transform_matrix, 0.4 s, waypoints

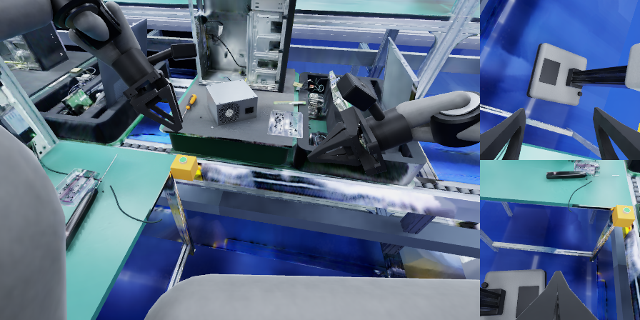R 357 -68 225, 3 84 -55, 100 -4 -1, 0. L 432 184 241, -24 -54 -81, -88 -22 41, 60. Base. Camera 61 55 507, 71 1 -70, 2 -100 0
right matrix: 0.033 0.999 0.029 0.357 0.549 -0.043 0.835 -0.068 0.835 -0.012 -0.549 0.225; gripper: 0.000
left matrix: 0.404 -0.883 -0.240 0.432 -0.811 -0.225 -0.539 0.184 0.422 0.413 -0.807 0.241; gripper: 0.060
base: 0.000 0.000 0.000

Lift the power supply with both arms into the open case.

right matrix: 0.033 0.999 0.035 0.357 0.547 -0.047 0.836 -0.069 0.836 -0.008 -0.548 0.225
left matrix: 0.407 -0.879 -0.248 0.431 -0.811 -0.224 -0.540 0.184 0.419 0.421 -0.804 0.241
base: 0.019 0.001 0.001
